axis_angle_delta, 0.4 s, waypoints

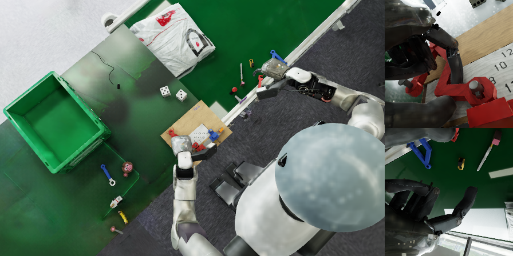R 349 -343 129, 18 17 -97, 98 -1 18, 55, tips 96 90 104, 39 161 136, 15 103 70, -4 109 76, -20 105 68. L 353 93 42, -2 4 -100, -86 51 4, 12, tips 91 -112 94, 40 -132 129, 15 -101 70, -3 -112 70, -17 -107 70. Camera 246 168 1236, 14 -12 -98, -68 -73 -1

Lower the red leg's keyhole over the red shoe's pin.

right position: 0.0 0.0 0.0; gripper: 5.9; index: 0.0 -0.1 0.0
left position: 0.9 -0.6 1.5; rotation: -0.69 -0.71 0.12 2.5; gripper: 0.0; index: 0.0 0.0 0.0; middle: 0.0 0.0 0.0
